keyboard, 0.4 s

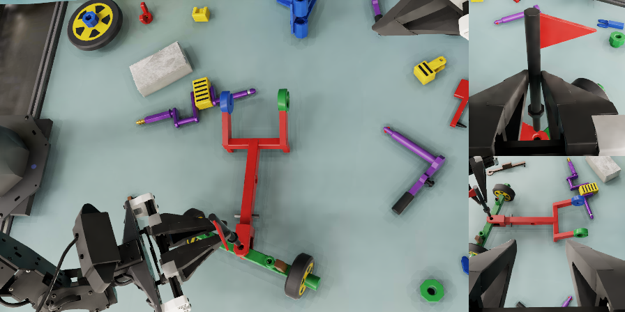R 38 309 244, -79 61 9, 12 0 99, 38. L -181 563 130, 88 30 37, 39 -2 -92, 8. Camera 707, -25 89 37, 96 27 0

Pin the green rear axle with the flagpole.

L> x8
